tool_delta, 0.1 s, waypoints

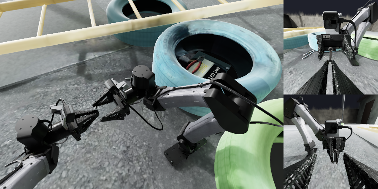R -144 467 274, -84 2 -55, -54 4 84, 69. L -165 486 274, 85 0 52, 52 -2 -85, 11. Camera 709, 0 80 60, 100 0 0

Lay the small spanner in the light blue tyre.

R508509507495501497501 L500500500500500500489
